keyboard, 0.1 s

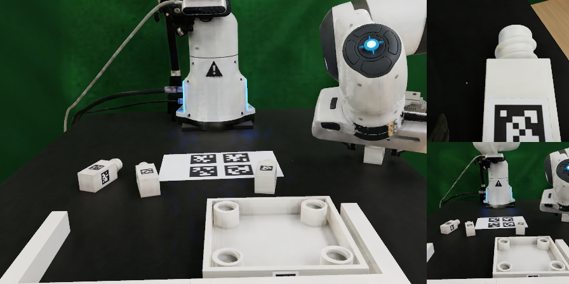R 278 258 728, 30 69 66, 90 3 -44, 61. Camera 283, -1 31 95, 100 3 0

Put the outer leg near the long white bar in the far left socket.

> x1
